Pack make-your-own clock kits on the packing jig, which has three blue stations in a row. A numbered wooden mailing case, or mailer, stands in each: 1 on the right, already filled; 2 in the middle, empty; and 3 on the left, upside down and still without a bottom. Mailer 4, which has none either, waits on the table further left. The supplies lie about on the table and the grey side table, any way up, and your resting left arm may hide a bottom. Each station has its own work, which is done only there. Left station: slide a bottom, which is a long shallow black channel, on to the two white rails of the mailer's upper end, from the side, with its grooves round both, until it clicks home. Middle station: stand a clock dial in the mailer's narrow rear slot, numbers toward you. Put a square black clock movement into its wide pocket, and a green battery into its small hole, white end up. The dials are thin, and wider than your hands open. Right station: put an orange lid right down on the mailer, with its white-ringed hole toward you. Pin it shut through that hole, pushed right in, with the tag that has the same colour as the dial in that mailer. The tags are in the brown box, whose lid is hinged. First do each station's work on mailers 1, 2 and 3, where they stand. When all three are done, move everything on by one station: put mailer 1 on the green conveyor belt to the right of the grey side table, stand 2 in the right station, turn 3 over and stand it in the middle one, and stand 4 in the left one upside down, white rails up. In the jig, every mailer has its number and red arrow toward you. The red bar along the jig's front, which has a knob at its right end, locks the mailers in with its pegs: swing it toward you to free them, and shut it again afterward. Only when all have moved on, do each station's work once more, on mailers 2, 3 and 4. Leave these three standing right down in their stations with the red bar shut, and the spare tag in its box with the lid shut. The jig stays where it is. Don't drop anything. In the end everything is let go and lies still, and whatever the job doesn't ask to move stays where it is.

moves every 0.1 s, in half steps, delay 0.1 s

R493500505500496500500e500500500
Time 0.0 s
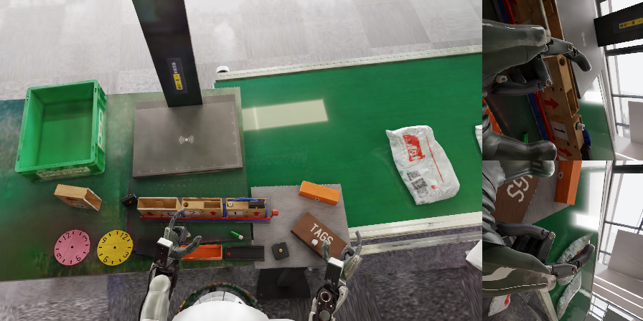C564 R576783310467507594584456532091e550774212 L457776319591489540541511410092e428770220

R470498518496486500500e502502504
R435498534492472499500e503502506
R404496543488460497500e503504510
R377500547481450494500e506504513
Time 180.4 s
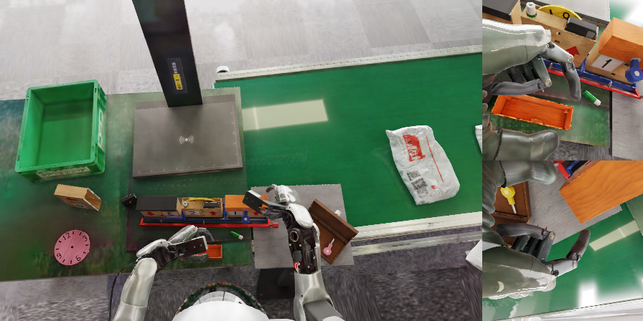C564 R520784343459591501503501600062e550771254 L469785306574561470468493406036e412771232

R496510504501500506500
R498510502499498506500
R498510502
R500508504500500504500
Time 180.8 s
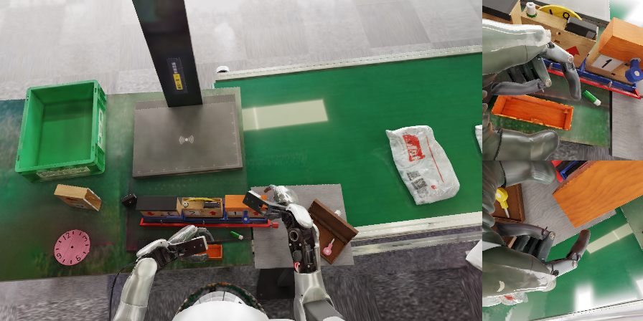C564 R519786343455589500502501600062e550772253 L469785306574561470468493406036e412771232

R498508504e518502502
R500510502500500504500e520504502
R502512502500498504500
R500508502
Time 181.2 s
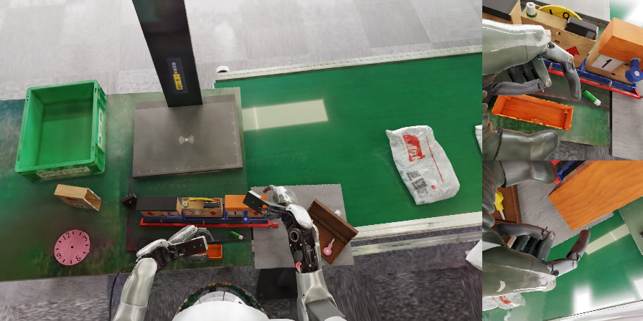C564 R518787344453588500502500600062e552772253 L469785306574561470468493406036e412771232

R500510502498500504500
R498510502
R500506502
R500504500e516502502
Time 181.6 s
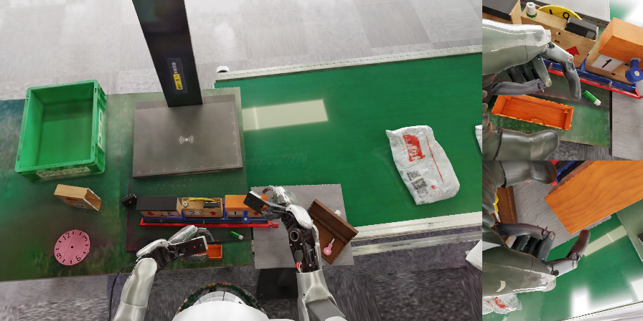C564 R518789344451587500501501600062e553772253 L469785306574561470468493406036e412771232

R500506500e518502502
R504506502
hold
hold
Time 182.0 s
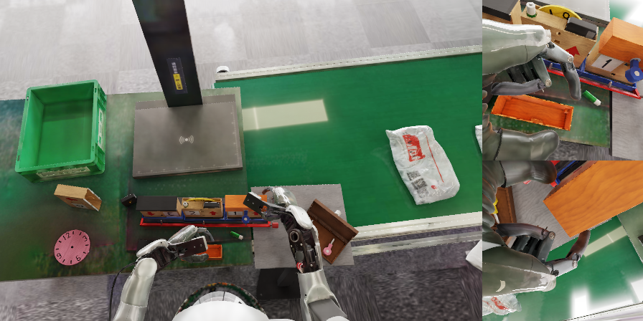C564 R518790344451587500501501600062e555772254 L469785306574561470468493406036e412771232

hold
R498506502
R496512502502500502500
R496514500
R498514500
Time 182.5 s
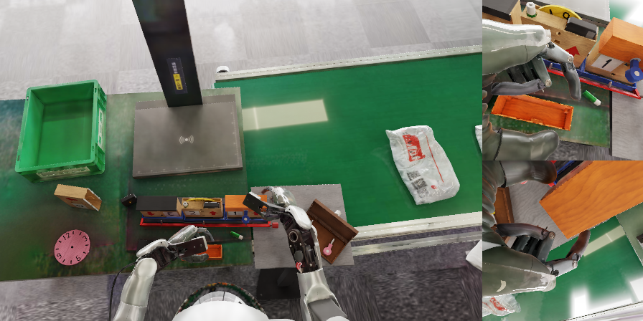C564 R517791344450587501501500600062e555772254 L469785306574561470468493406036e412771232

R498514498
R498512498
R498512498e512500503
R498512500e515500504
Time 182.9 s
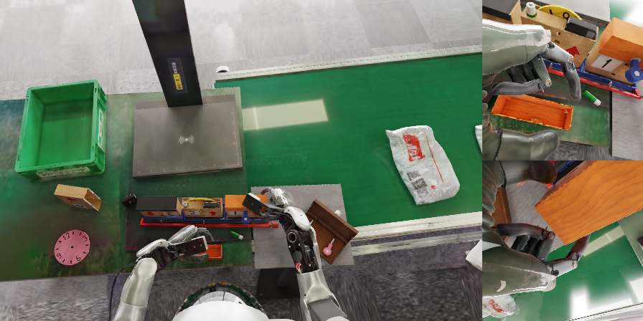C564 R516793344449586501501500600062e555772253 L469785306574561470468493406036e412771232

R502510502
R500506502
R496508500
R496508500
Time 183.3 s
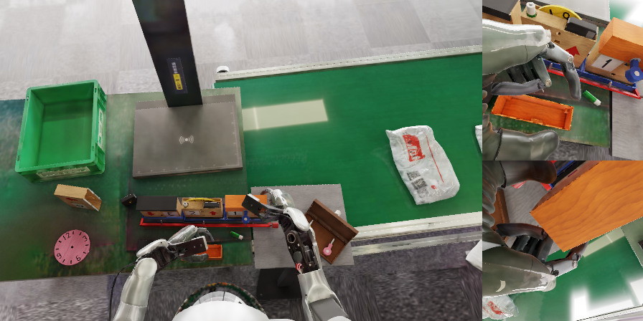C564 R516795344450587500501500600062e557773254 L469785306574561470468493406036e412771232

R496508500
R496508500
R496508500
R496508500
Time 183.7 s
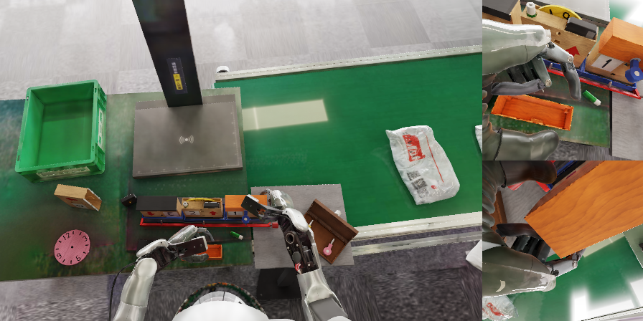C564 R516797344450587500501500600062e557773254 L469785306574561470468493406036e412771232

R498504500e513500505
R498502500500500500460e513500505
R504500504500500498460
R502500502500500500460
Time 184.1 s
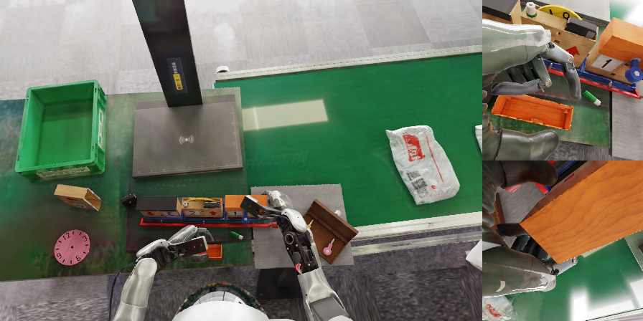C564 R515798344450587500501500600039e558773254 L469785306574561470468493406036e412771232

R500498502500500500465
R500498502500500500465
R500498500500500500465
R500500500
R500500500
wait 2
R500488500
R500476500
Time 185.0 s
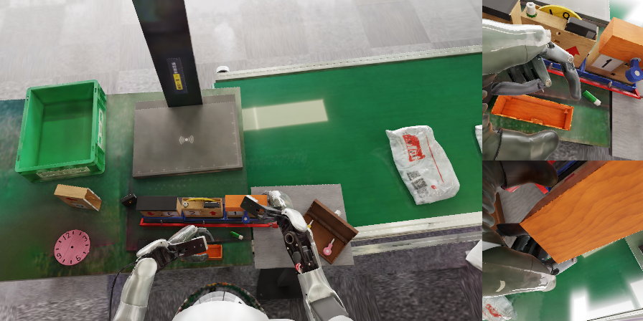C564 R515798344450587500501501600039e558772254 L469785306574561470468493406036e412771232

R500466502
R500464502
R500464502
R498466502
